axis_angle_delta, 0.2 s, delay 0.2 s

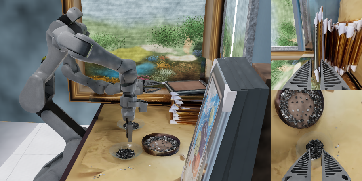R 364 -288 115, 0 -1 -100, 27 -96 0, 35. L 503 275 212, 97 25 0, 0 0 -100, 27. Camera 548 -1768 924, -9 93 -34, 99 10 0

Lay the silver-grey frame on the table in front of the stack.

right position: 0.0 0.0 0.0; gripper: 3.6
left position: 0.0 -3.1 0.1; rotation: -0.03 0.02 1.00 3.9; gripper: 2.9
